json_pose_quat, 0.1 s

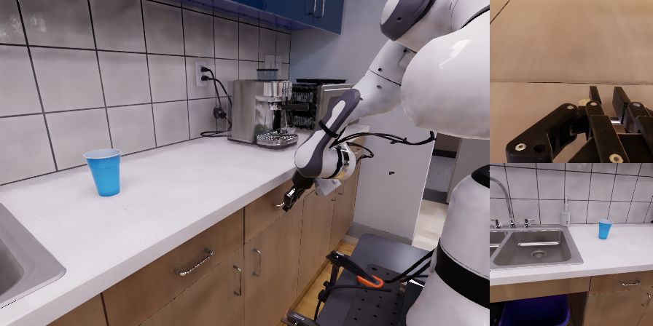R 475 -431 48, 40 -2 -92, 4 100 0, 20. Camera 87 394 508, 55 -78 -31, -82 -58 0
{"arm": {"position": [0.475, -0.431, 0.048], "rotation": [0.204, 0.021, 0.979, -0.004], "gripper": 0.020}}

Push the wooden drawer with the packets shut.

{"arm": {"position": [0.483, -0.432, 0.041], "rotation": [0.206, 0.024, 0.978, -0.004]}}
